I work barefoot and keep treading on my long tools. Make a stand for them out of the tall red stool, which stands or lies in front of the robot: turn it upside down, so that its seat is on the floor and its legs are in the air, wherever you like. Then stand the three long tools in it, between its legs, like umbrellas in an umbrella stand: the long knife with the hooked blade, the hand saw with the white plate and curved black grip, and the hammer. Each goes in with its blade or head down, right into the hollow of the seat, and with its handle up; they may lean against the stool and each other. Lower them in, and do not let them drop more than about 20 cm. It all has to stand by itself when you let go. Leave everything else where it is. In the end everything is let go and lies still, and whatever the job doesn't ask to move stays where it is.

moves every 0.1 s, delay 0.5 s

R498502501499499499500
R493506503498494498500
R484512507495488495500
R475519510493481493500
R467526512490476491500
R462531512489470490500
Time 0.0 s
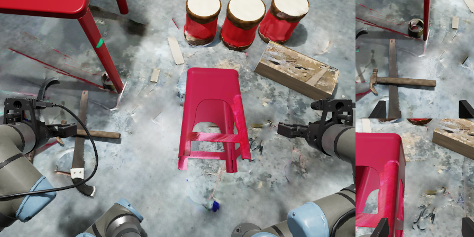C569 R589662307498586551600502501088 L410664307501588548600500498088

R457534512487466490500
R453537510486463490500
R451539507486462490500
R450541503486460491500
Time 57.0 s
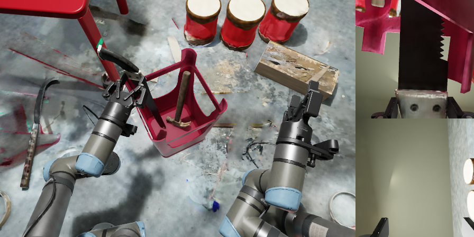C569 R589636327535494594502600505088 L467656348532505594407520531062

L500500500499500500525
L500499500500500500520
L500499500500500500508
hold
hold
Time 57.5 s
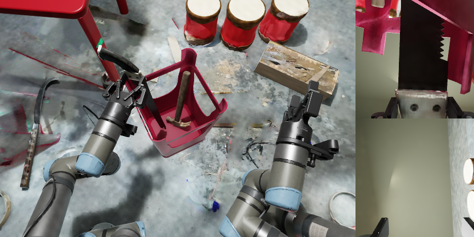C569 R589636327535494594502600505088 L467656348532505594407521531068

hold
hold
hold
hold
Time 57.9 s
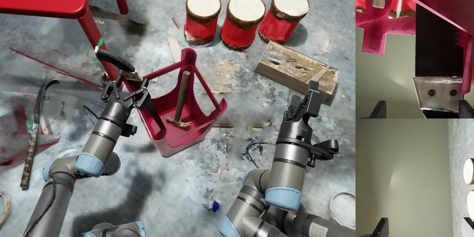C569 R589636327535494594502600505088 L467656348532505594407521531087

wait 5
L496500499
L484500496
L469499492
L456500487
L451500482
L451501478
L456501476
L463502476
L472503479
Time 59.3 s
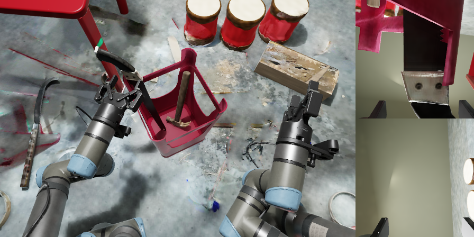C569 R589636327535494594502600505088 L458656345533505594407521531087

L483502486
L493502494
L498501499
hold
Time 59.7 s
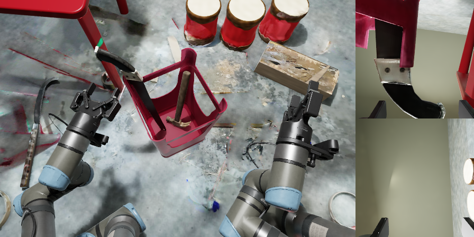C569 R589636327535494594502600505088 L442656337532505594407520531087

hold
hold
L496502502500499500500
L484506508499496501500
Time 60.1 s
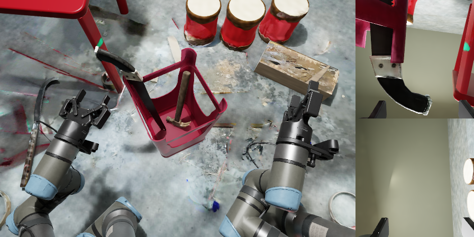C569 R589636327535494594502600505088 L438656333532505594407520531087

L465512517496493502500
L445520525493489503500
L428529530491486505500
L414539530488484506500
L402550528485484507500
L394561521481484508500
L390574512478485509500
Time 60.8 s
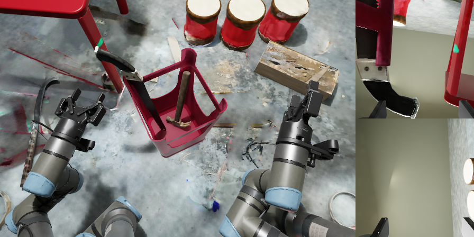C569 R589636327535494594502600505088 L428660338526510596405520523087

L391583500474486509500
L395591488472489507500
L403594477471493506500
L413597466470497504500
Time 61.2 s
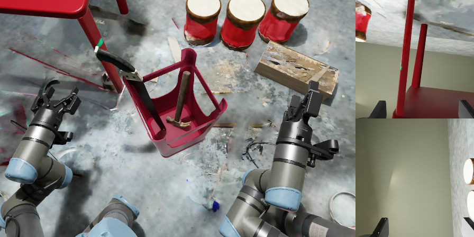C569 R589636327535494594502600505088 L394676347505528596401514501087

L426594457470500502500
L439590450471502500500
L452582448474505499500
L464572449477507497500
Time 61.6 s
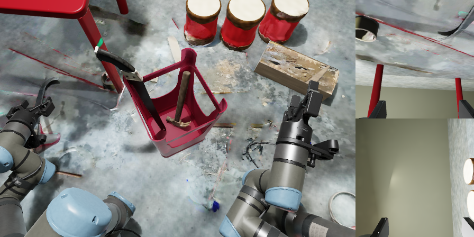C569 R589636327535494594502600505088 L356708344488558580401502484087

L473561452480508496500
L482548459484507495500
L488536468488505496500
L494522480493503497500
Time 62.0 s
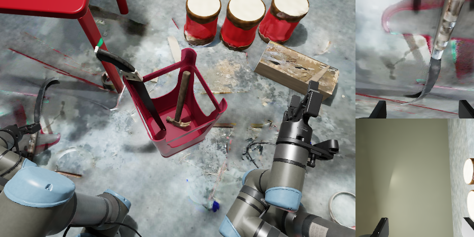C569 R589636327535494594502600505088 L333740327489583555401496486087

L497509491497501499500
L499502498
hold
hold
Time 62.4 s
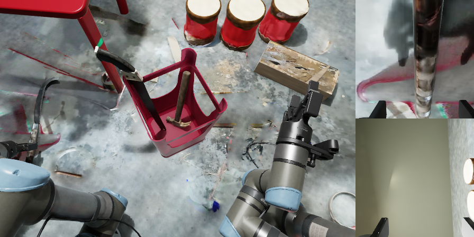C569 R589636327535494594502600505088 L326759312498593537400499496087

hold
L500501500
L500502501
L500503501
